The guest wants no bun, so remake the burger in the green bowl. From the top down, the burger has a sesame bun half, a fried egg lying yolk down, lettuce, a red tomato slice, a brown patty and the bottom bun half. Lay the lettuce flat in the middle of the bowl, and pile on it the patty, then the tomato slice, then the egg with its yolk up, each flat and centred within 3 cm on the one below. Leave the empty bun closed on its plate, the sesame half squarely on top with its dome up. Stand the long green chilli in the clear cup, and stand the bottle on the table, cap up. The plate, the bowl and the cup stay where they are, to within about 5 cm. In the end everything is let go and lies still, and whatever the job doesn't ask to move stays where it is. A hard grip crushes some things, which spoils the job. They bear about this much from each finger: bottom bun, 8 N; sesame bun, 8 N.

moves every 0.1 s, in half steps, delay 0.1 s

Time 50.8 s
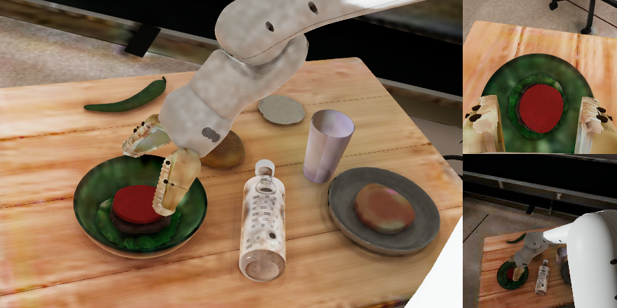C542 R487660400445579472547501412110e571536378

R484502548496512514500e528542520
R483504572495518520500e543564528
R494506596493524523500e559584530
R511506620492530527500e573600528
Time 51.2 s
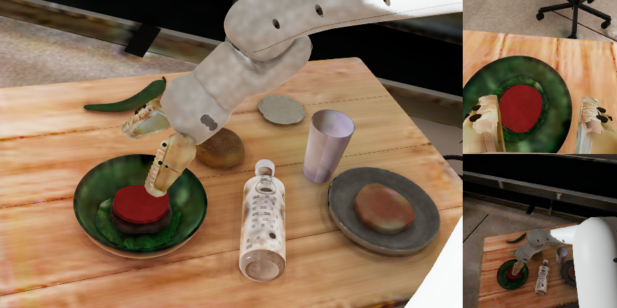C542 R484659412435572476538503407110e578545381

R534508642494534531500e584614521
R565510655496540534500e595626510
R598516662496546534500e601632497
R633524658496548532500e603634483
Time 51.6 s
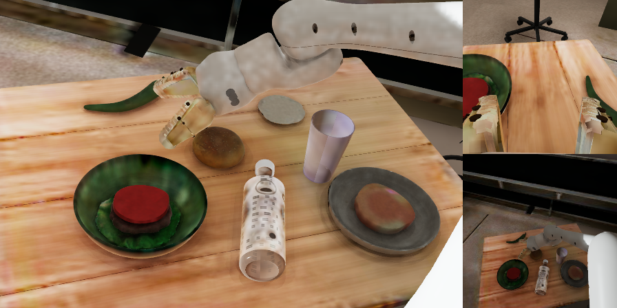C542 R492659441416554492512505401110e594566384

R659532645496548530500e599632470
R676538625499548526500e590624461
R679542601499544522500e578610456
R664542573500538518500e562594458
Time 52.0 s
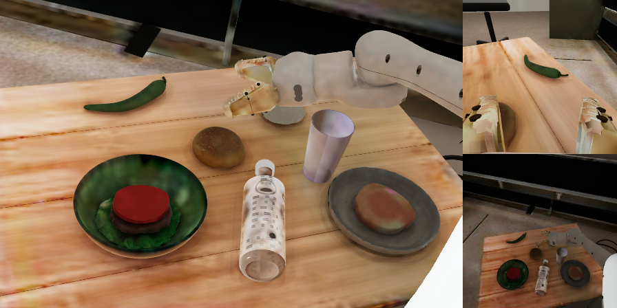C542 R523663470409537521479503402110e612590378

R631538547498530514500e545570463
R580526524499518508500e525544477
R531512508499506504500e509520491
R506504501
